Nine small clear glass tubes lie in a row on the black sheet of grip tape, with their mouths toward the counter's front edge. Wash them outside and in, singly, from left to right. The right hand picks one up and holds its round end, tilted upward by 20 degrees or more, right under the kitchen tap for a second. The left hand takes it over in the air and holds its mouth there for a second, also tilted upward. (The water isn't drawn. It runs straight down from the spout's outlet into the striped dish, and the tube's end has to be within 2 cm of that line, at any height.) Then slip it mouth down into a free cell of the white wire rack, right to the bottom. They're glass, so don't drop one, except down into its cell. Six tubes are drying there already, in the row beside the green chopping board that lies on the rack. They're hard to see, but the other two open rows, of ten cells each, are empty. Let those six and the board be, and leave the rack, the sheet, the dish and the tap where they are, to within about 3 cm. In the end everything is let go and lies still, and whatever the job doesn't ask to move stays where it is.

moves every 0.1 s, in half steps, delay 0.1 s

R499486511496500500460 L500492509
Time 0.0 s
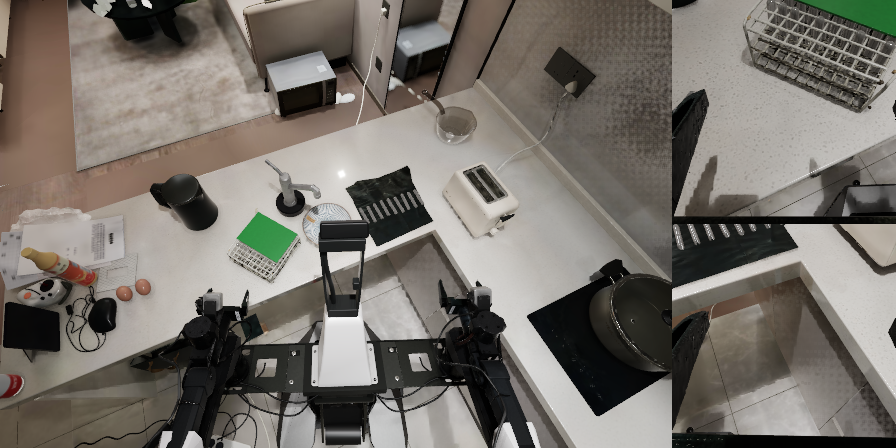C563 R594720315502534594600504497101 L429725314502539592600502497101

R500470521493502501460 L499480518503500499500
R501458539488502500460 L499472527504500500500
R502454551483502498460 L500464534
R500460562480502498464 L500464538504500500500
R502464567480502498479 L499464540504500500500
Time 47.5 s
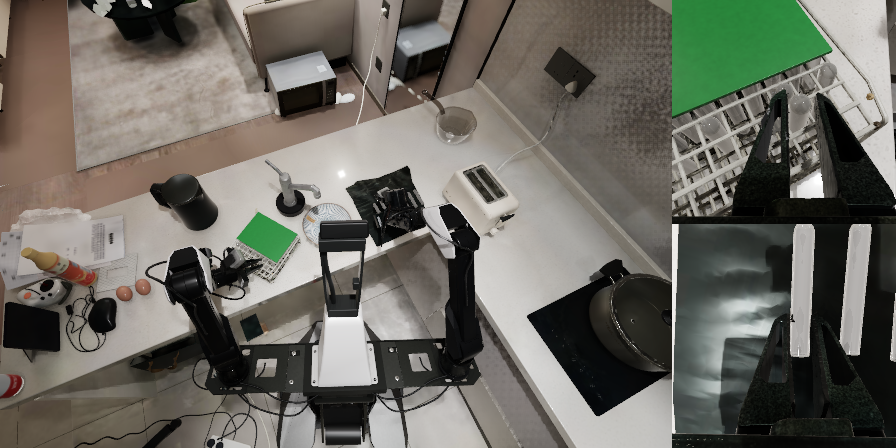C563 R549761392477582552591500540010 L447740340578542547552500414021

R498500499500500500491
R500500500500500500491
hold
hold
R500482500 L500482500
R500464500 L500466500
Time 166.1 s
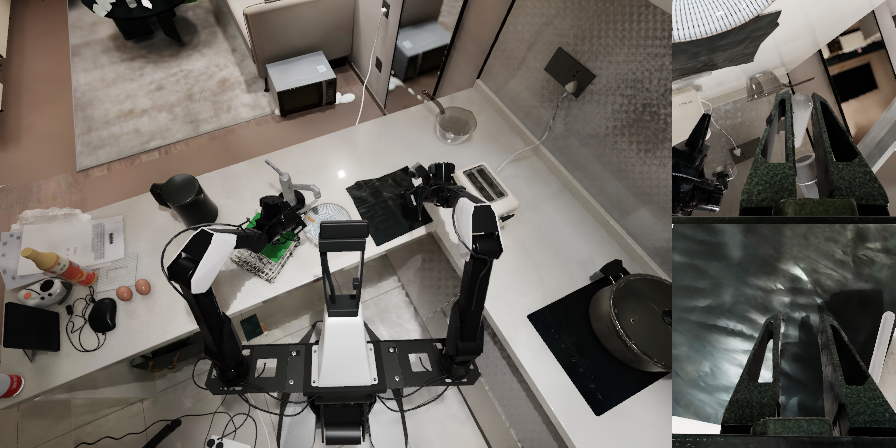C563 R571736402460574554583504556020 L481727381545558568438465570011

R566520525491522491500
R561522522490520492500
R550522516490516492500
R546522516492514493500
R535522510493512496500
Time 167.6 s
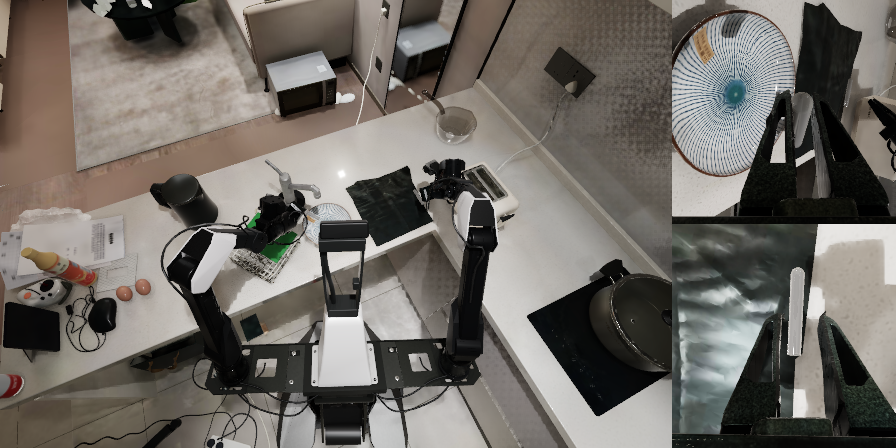C563 R589746410478581554593500538020 L481727381546557568559423526011

R504510497 L500502500549562572491
R504506500 L479494489531538544491
R504506500 L459486480514516517491
R504506500 L440480472513510509491
R503506499 L435478469516510509491
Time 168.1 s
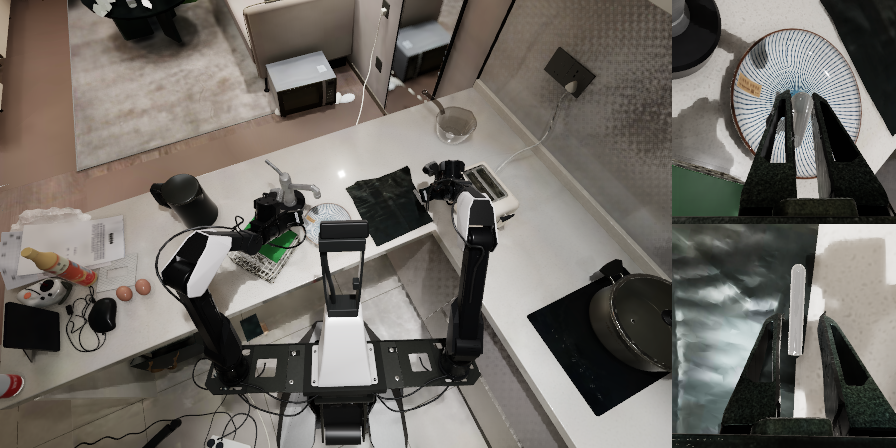C563 R589747410478582553593501538020 L477725379547556568586455478011

R503506499 L431484467515510510491
R503504499 L430488466515510510491
R503504499 L430492466514510512491
R503504499 L430494466514510512491
L429494468515510510491
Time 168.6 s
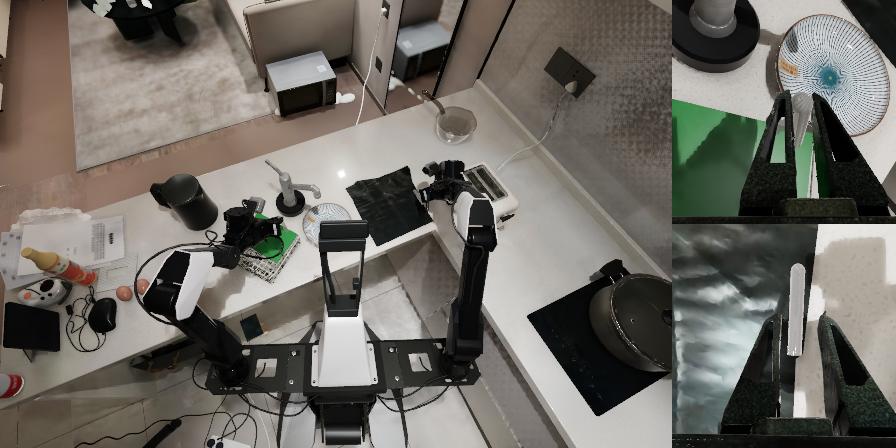C563 R589748410478582553593501538020 L462722371550551570586467462011

L426496469515508510491
L426500469514508512491
L427500467514508512491
L427500467514506512491
L427502467514506512491
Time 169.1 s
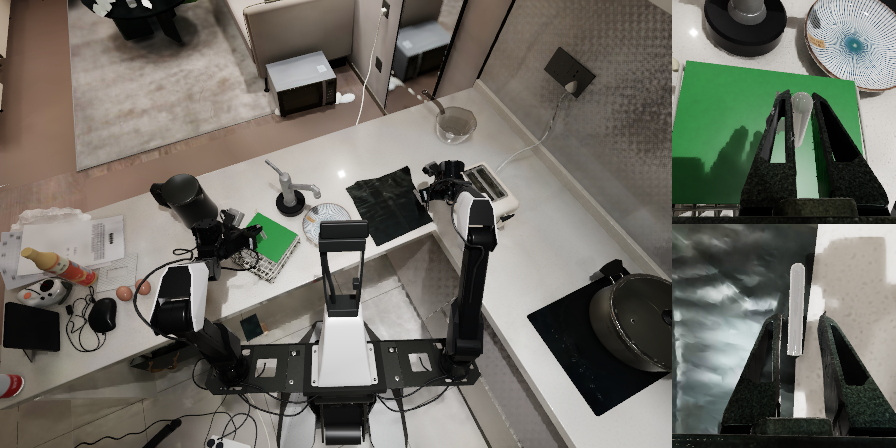C563 R589748410478582553593501537020 L446721363554547570583481448011

L432504470514506512491
L435506473512506511491
L444508477509504509491
L450512479503502506491
L461510483504504505491
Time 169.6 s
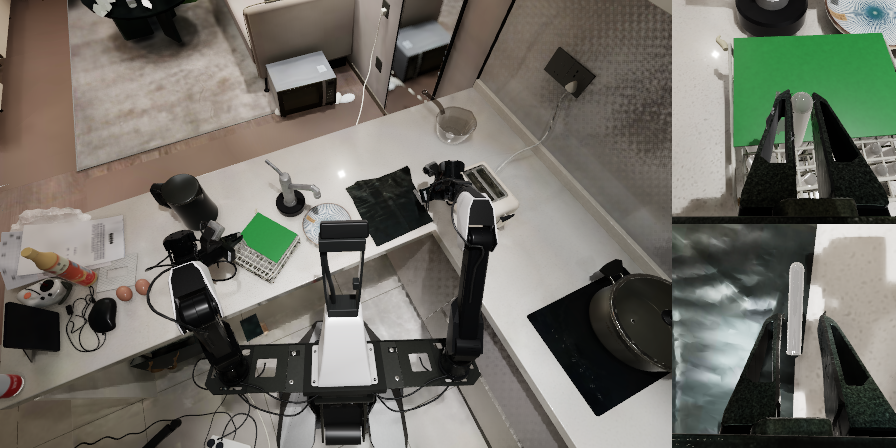C563 R589748410478582553593501537020 L432722355556543571579497439011

L466512486504502502491
L475512491504502502491
L481514492502502501491
L489514494
L494516499498502499491
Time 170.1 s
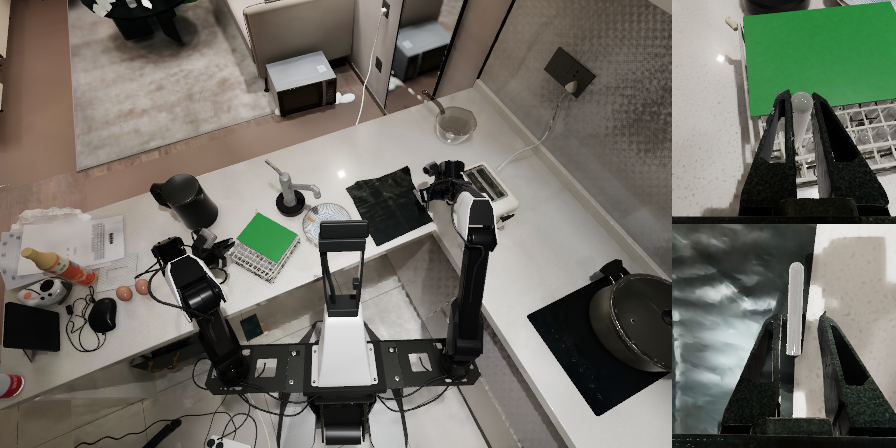C563 R589748410478582553593501537020 L426725352557542570577501436011

L498516499
L501516498
L503516499499502497491
L505518498
L505512498
